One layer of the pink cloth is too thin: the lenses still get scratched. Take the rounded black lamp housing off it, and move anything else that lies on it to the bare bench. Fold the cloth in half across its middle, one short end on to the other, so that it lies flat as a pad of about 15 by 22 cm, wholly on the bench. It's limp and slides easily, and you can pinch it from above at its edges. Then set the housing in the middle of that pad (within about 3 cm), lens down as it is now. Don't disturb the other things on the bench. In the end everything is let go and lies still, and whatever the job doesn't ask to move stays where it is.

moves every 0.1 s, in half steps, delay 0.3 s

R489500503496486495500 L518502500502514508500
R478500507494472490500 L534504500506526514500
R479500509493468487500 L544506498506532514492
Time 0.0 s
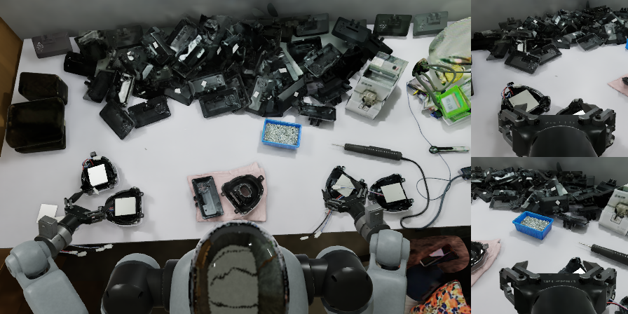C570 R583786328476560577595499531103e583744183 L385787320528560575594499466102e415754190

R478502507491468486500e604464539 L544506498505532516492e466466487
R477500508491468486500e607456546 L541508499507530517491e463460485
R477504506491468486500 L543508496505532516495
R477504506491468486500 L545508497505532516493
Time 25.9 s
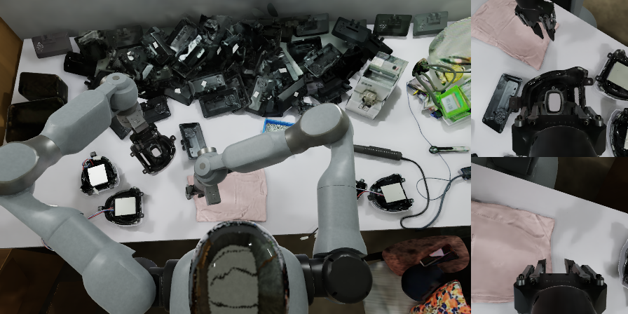C570 R460816321470595492408469475035e560698338 L430788357516596479421500439045e379678300

R498512499500502500483
R501510498500500500483
R502508496500500500471
R502506496500500500479
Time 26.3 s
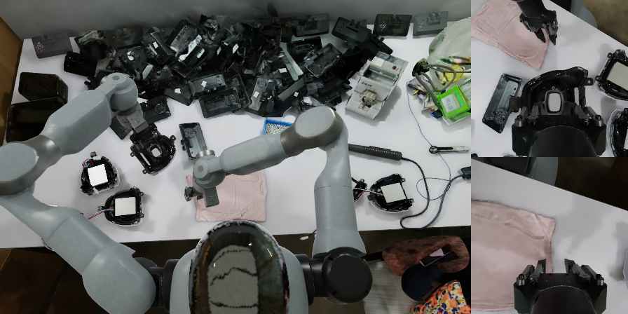C570 R459820320470595492408469476032e557702338 L430788357516596479421500439045e379678300

R504504497499500497490
R502502496499500497492
R501502498500500500492
R501502498500500500492
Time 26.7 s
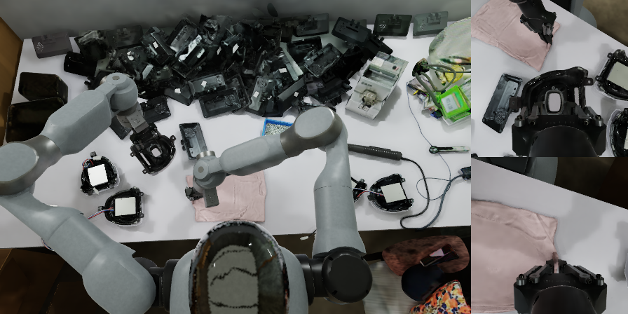C570 R459821320470595492408469476009e557702338 L430788357516596479421500439045e379678300

R512468499496500516492
R520432501493500530492
R533414511491502534492
R531412505490500536492
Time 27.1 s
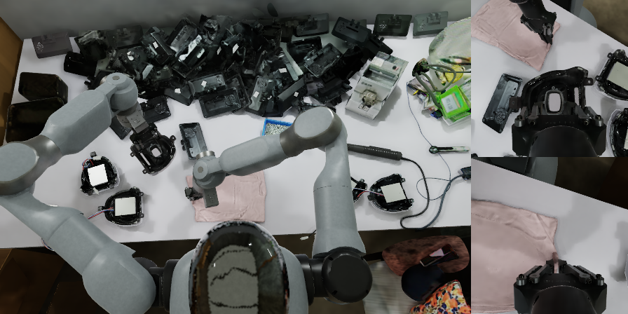C570 R459820320468594492409467476009e560702338 L430788357516596479421500439045e379678300

R541416508492502536492
R549416510492504536492e616456453
R560426511491504534492e611458444
R573440516494504533492
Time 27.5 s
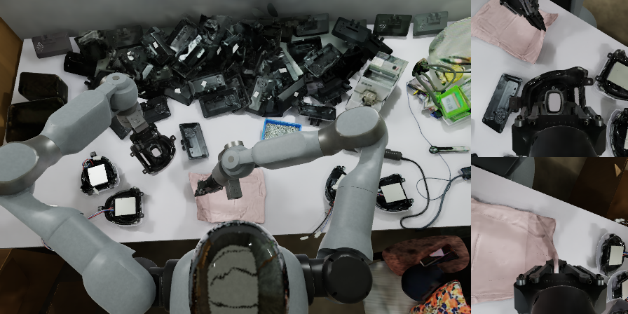C570 R465804321446583486420444479009e584697333 L430788357516596479421500439045e379678300

R575462517494506528492
R574480514493506521492
R556492509494506515492e548494457
R556506514496506512492e537490465
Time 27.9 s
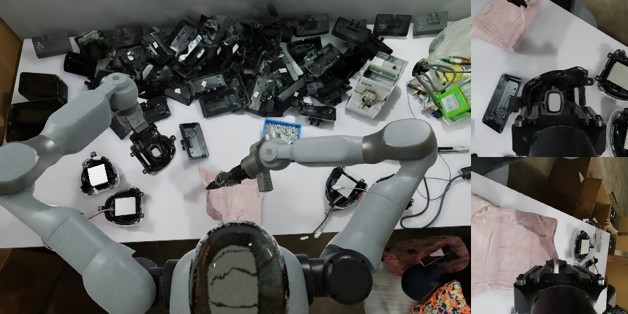C570 R477789323426565483437424484009e607692322 L430788357516596479421500439045e379678300

R566512517499506511492
R560514518498506508492
R556526514498506504492
R558534515500506500492e514494482
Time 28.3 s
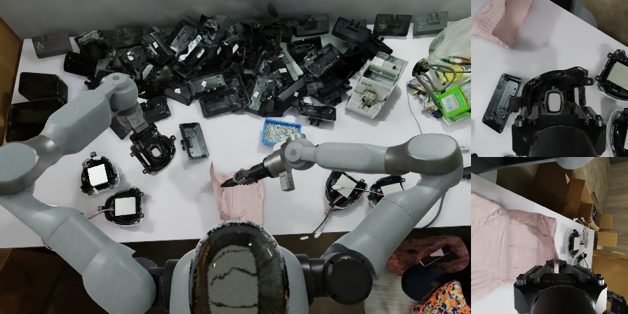C570 R489788325418555483446417488009e619692312 L430788357516596479421500439045e379678300

R554534513499506497492e507488490
R551538516501506498492
R552544517
R546540511498506499492
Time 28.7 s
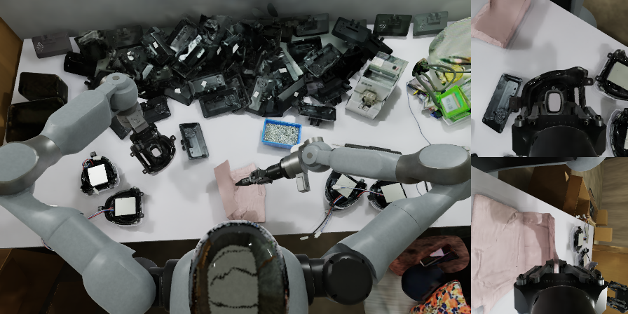C570 R501793327416553485448415491009e624694306 L430788357516596479421500439045e379678300

R540538510498506499492e495498504
R536540508e491496513
R536542510501504498492
R520524509
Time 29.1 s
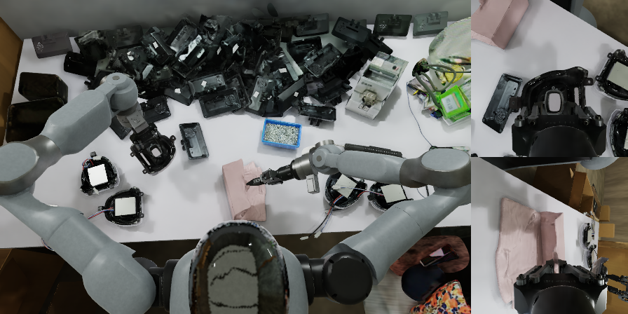C570 R510800329416553488448415492009e626695304 L430788357516596479421500439045e379678300

R516520504
R515520506e488496514
R515522506501502498492e486492518
R512518504
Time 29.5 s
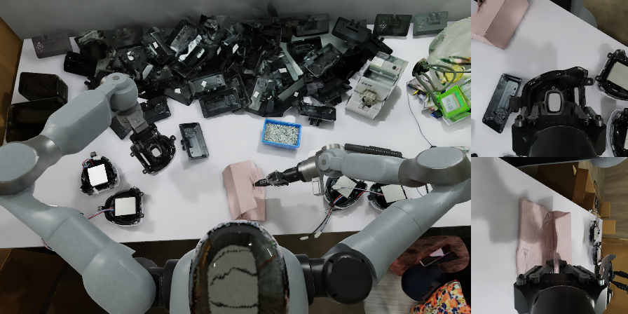C570 R515807330416553490447415493009e625695305 L430788357516596479421500439045e379678300

R507512504500502500492
R507510504
R506510501e488494514
R507510504e486492518
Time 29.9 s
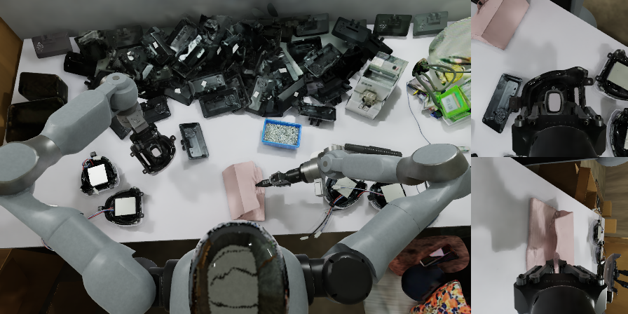C570 R518810331416553491447415494009e623695307 L430788357516596479421500439045e379678300

R507510504
R506508506501502498492
R502504501
Re494496506
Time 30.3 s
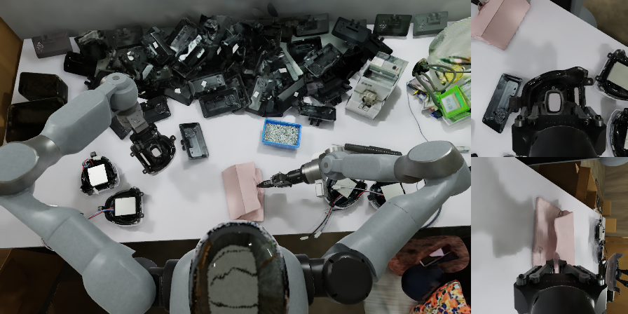C570 R519812331416553491447415494009e621695309 L430788357516596479421500439045e379678300

Re494496506
hold
hold
hold
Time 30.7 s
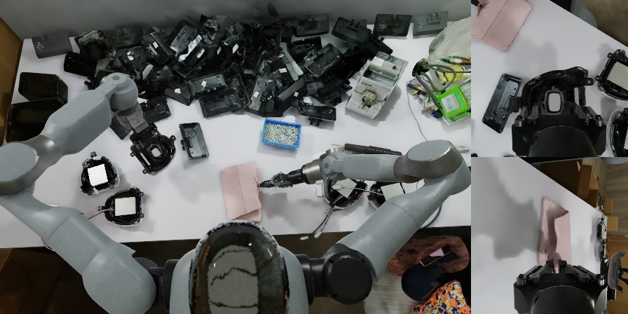C570 R520813331416554492446416495009e621694309 L430788357516596479421500439045e379678300

hold
hold
hold
hold
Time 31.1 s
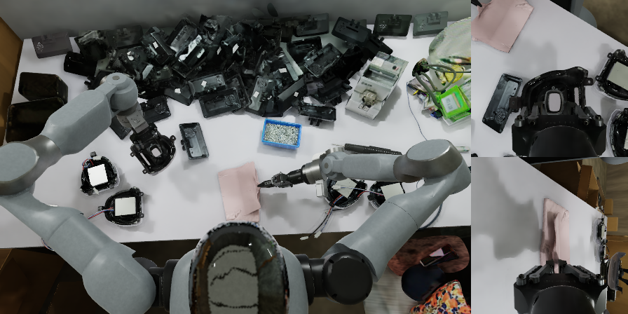C570 R520813331416554492446416495009e621694310 L430788357516596479421500439045e379678300

hold
hold
R502502501500500500516
R502502501500500500516
R502502501500500500513
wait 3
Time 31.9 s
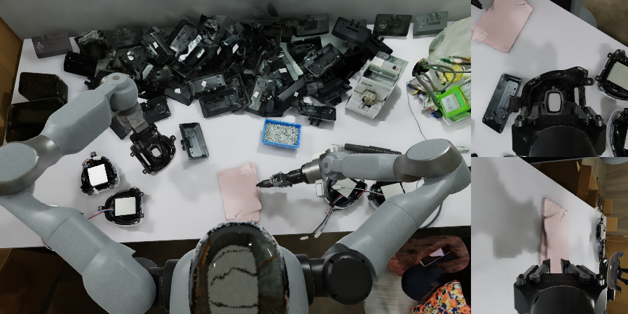C570 R519813332416553492447416494021e621694310 L430788357516596479421500439045e379678300

hold
R513488500 L529502488
R528474503 L555504477
R534466509 L573504469
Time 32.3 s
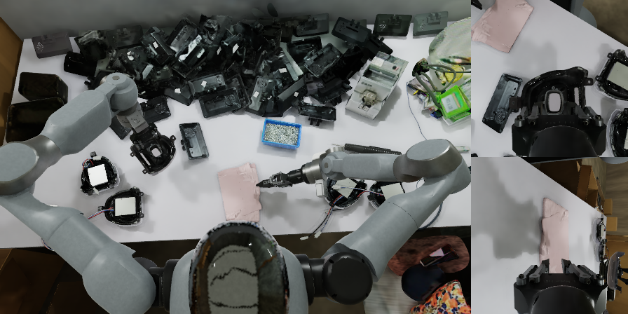C570 R519813332416554492447416494023e621694309 L430788357516596479421500439045e379678300

R521476507 L550502479
R520472513502500496500 L550502479
R526462519500496491500 L561504476
R531454528504496488500 L574504467
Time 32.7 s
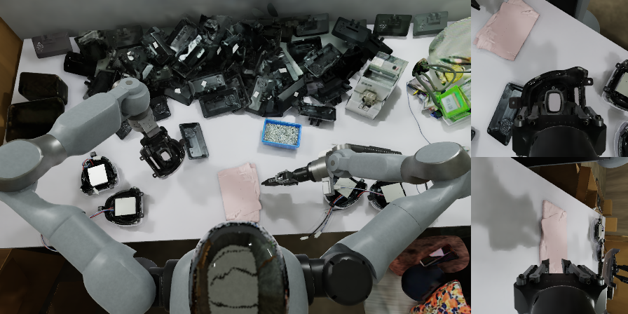C570 R524809332416554492447416494023e624690306 L439788353516597479421500439045e381677302

R520468522504498493500 L547504475
R517466523502498492500e491456500 L546506477
R525460529501496485500e484442505 L559508475
R527450539505492482500 L574508467
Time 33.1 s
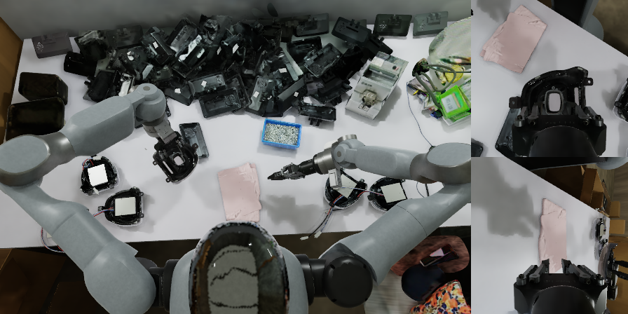C570 R530802336420559491442419492023e625683303 L451789349516597479421500439045e384676305

R517466527504496488500 L549504476
R517468527503496490500 L546506477
R525462529503494486500e464436513 L558510476
R528452542505494482500e450420517 L570510467
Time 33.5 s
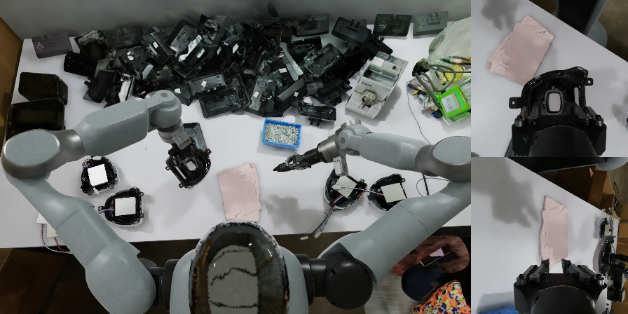C570 R535795342426566489435425489023e623673303 L462790345516597479421500439045e388676309

R521468529502496488500 L544508476
R509486514 L546508477e517522518
R504498502e473474513 L559512475e525528525
Re463470519 L570514467
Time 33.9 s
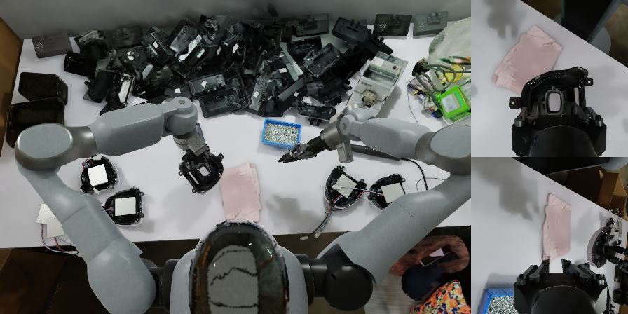C570 R539788347433573487428432486023e617663305 L473792340516597479421500439045e394676314

R504500500 L545510479
L545510479
Re476482512 L558512476
Re464476517 L565514471
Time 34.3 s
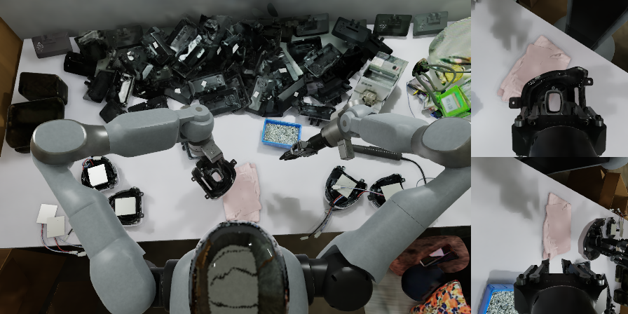C570 R540787348434574487428432486023e612659307 L484794336516597479421500439045e399680319

L543510478e525528518
L536508483e518530514
L536508483
Re464478517 L533508486
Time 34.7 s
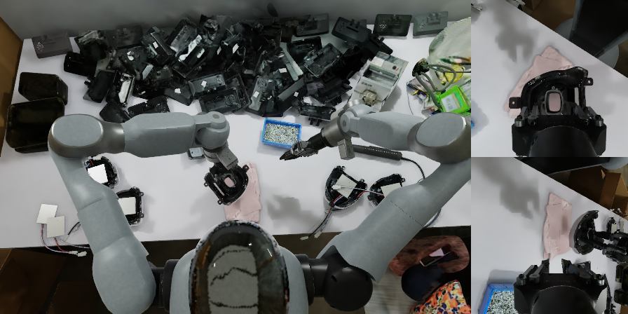C570 R540787348434574487428433486023e608656309 L495796332516597479421500439045e406682323

Re457476520 L525506491
R503502499 L522506493
L519504494
L514504494
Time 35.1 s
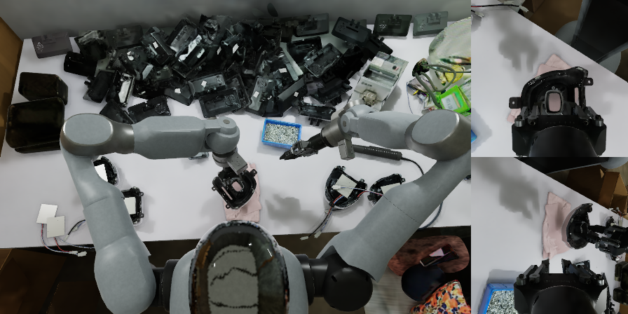C570 R540786348433574488428432486023e606655310 L502798328516596479421500439045e410686326

Re467484514 L512502495
Re464484517 L511502497
L511502497
L511504497
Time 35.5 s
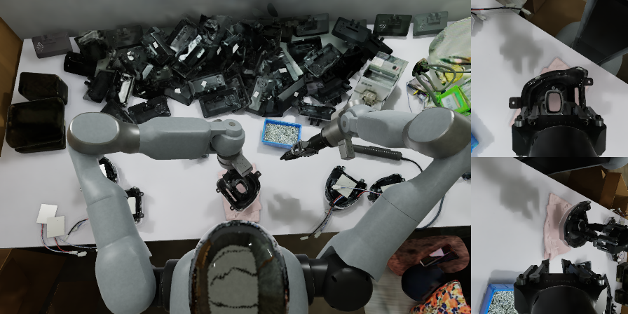C570 R540787348434574488428432486023e604654311 L505799327516596479421500439045e413687327

L511502497
Re477490508 L505502498
Re479492509
hold
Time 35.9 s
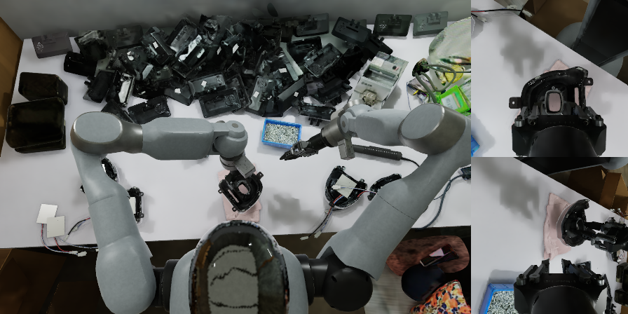C570 R540787348434574487427433486023e600652313 L507799326516596479421500439045e415687328

hold
hold
L495518502
L492532502
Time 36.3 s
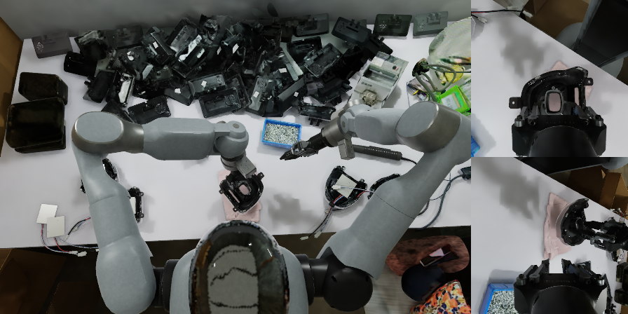C570 R540787348434574487427433486023e598651313 L508799326516596479421500439045e415688328

L489534499
L492528498
L494522499
L495514497
L496512498
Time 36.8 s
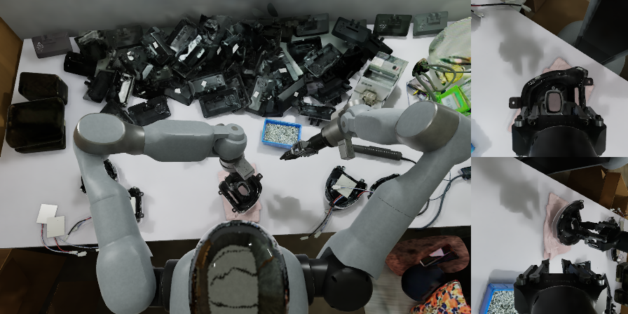C570 R540787348434574487428433486023e598651314 L507804327516596479421500439045e415690328

L498512499
L496514498
L498512499
L499512497
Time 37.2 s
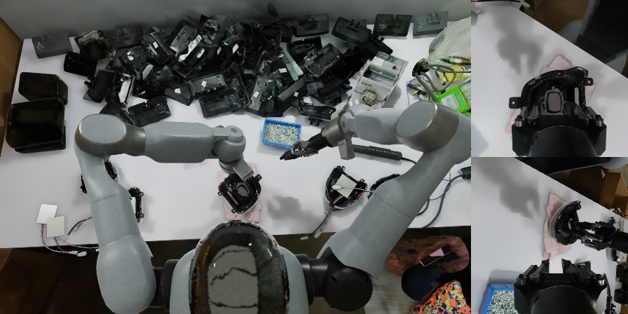C570 R540787348434574487428433486023e598651314 L506807327516596479421500439045e415692328

L499512497e500518500
L499510497e498516499
hold
hold
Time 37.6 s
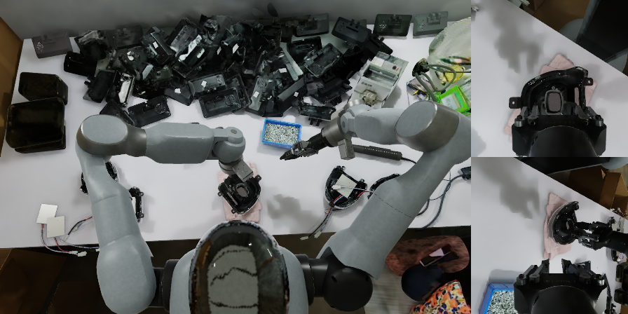C570 R540787348434574487428433486023e598651314 L506810327516596479421500439045e415693328

hold
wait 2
L498502499499500502521
L498502499499500502521
L498502499500500500518
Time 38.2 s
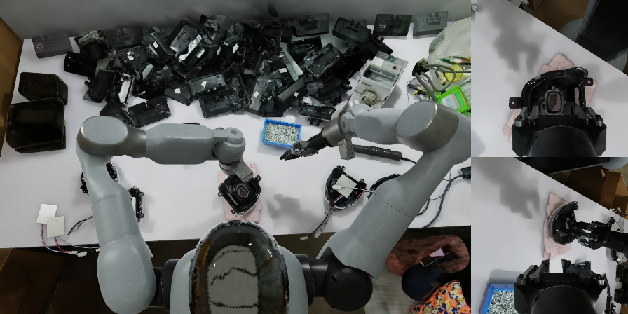C570 R540787348434574487428433486023e598651314 L506810327516596479421500439045e415695328

L497498501500500500505
hold
hold
hold
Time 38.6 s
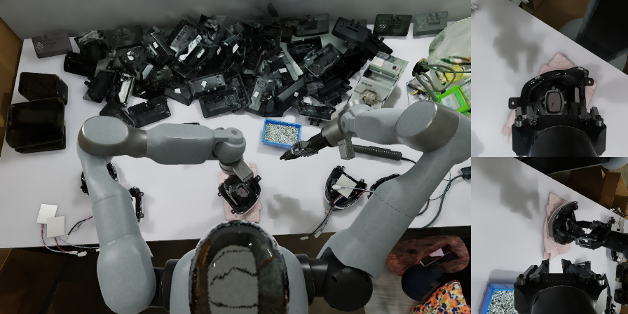C570 R540787348434574487428433486023e598651314 L506811327516596479421500439064e415695328

L494454508
L486408518
L489384533
L488386527e466462479
L493434517e477488488
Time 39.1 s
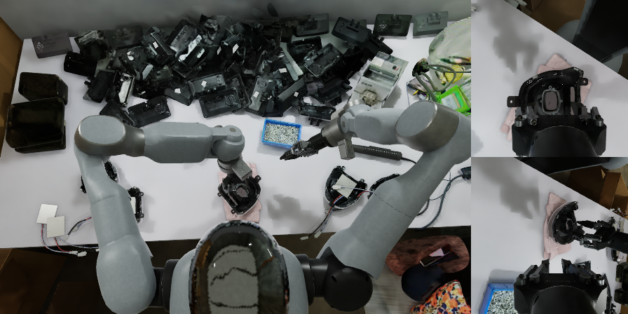C570 R540787348434574487428433486023e598651314 L504805327515596478421498439064e413692328

L503482506
hold
hold
hold
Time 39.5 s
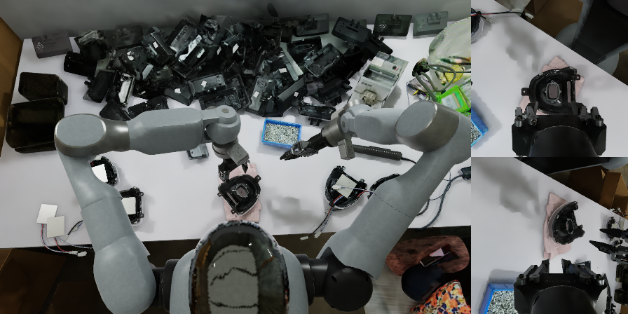C570 R540787348434574487428433486023e598651314 L502787332516596479421500439064e408685325

hold
hold
hold
hold
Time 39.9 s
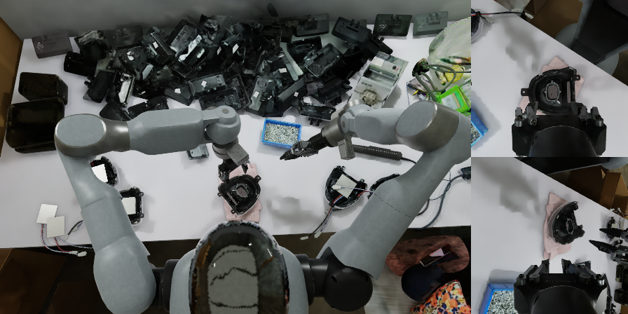C570 R540787348434574487428433486023e598651314 L502788331516596479421500439064e408685325

hold
hold
hold
hold
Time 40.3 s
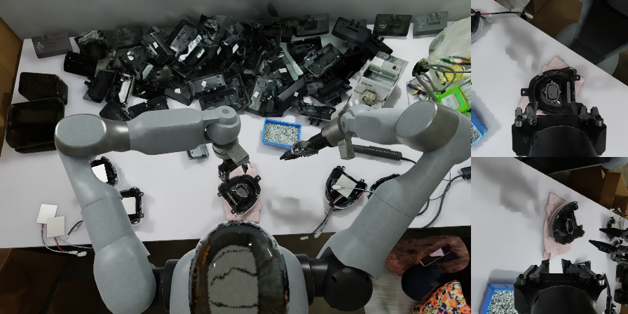C570 R540787348434574487428433486023e598651314 L502788331516596479421500439064e408685325

hold
hold
hold
hold
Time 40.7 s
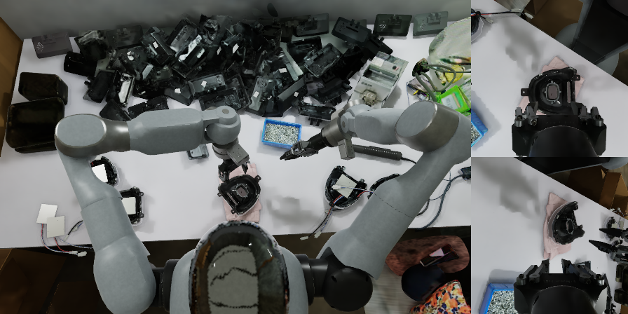C570 R540787348434574487428433486023e598651314 L502788331516596479421500439064e408685325

done
